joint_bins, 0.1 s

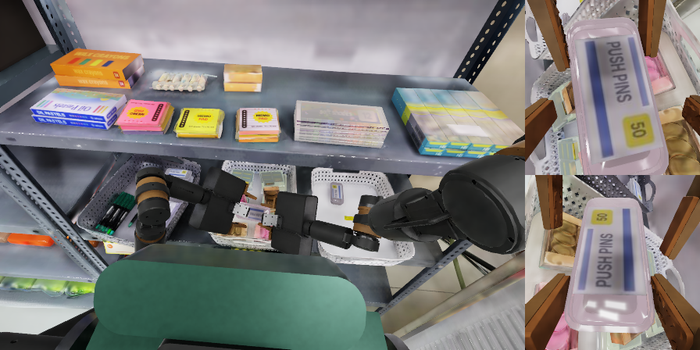R joints 54 117 95 113 -50 -51 -14, 378 -13 132, 52 68 -51, 74 -6 67, 44. L joints 39 119 -57 -110 -24 120 51, 383 33 135, 32 -61 -72, -78 26 -56, 72. Camera -15 -17 697, 69 2 -72, 7 -100 4

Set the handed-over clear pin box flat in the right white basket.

128 128 128 128 128 128 128 107 127 129 127 125 128 131 127 255
